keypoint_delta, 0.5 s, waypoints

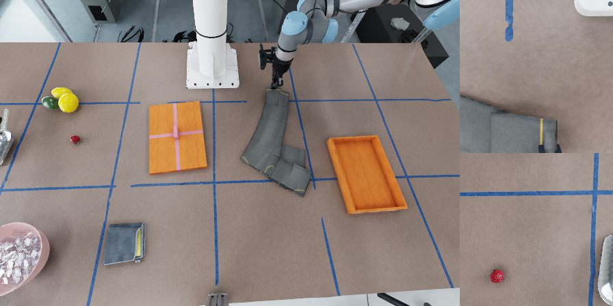R -736 606 371, 12 99 6, -99 12 -3, 88. L 239 769 709, -1 100 2, -4 -2 100, 12. Camera 825, 4 91 42, 100 -4 0

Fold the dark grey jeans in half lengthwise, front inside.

R500500500 L510387418485496514484500537
